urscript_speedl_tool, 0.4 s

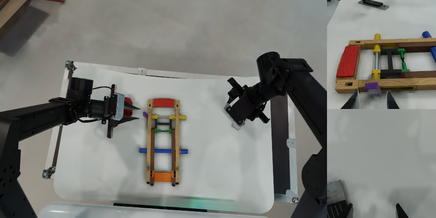R 231 711 161, -35 92 -16, -64 -11 76, 42. L -91 701 143, 93 37 -3, -3 -1 -100, 27. Camera 759, 0 98 22, 100 0 0

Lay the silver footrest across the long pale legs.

speedl(in_tool([-0.066, -0.060, -0.024, 0.26, -0.34, -0.40]), a=5) # right
rq_move(126) # right
speedl(in_tool([-0.001, 0.000, 0.000, 0.00, 0.00, -0.01]), a=5) # left
rq_move(177) # left
